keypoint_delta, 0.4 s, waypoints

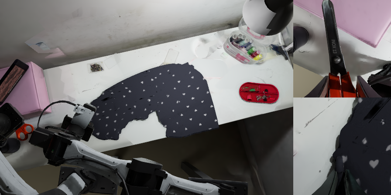R -221 891 74, 14 76 63, 90 17 -41, 10. L -388 728 34, -6 100 6, 73 0 69, 31. Camera 910, 0 99 15, 100 0 0

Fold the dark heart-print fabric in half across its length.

R500495501509504494491500502 L500500500495500496504500504
